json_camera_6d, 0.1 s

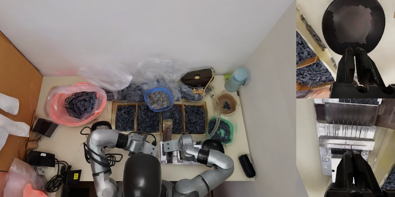R 161 250 1046, 0 40 92, -5 -91 40, 1. L -47 243 1023, -1 40 92, -39 84 -37, 5. Camera 1120, 0 -39 -92
{"right": {"position": [0.161, 0.250, 1.046], "rotation": [-0.999, 0.045, -0.024, -0.051, -0.914, 0.402], "gripper": 0.001}, "left": {"position": [-0.047, 0.243, 1.023], "rotation": [0.919, 0.367, -0.146, -0.394, 0.839, -0.375], "gripper": 0.005}}

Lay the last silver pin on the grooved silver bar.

{"right": {"position": [0.154, 0.250, 1.049], "rotation": [-0.999, 0.040, -0.015, -0.043, -0.918, 0.394], "gripper": 0.000}, "left": {"position": [-0.054, 0.241, 1.023], "rotation": [0.905, 0.395, -0.161, -0.426, 0.831, -0.358], "gripper": 0.004}}
